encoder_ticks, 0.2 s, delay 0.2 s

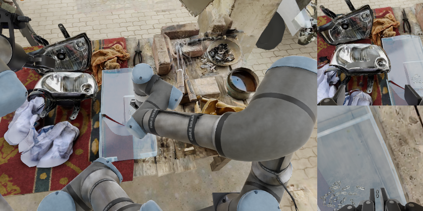R joints -36 -111 -111 -47 89 69, 431 57 38, 2 0 -100, -25 -97 0, 12. L joints -45 -54 -110 -85 70 42, 377 363 429, 49 0 -87, -2 -100 -1, 88. Camera -38 17 923, 50 -2 -87, -1 -100 2
1641,784,783,1511,3062,2829,12,1533,1438,799,1081,2845,2526,88

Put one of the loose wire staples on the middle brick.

1641,781,782,1513,3061,2829,7,1533,1438,799,1081,2845,2526,88
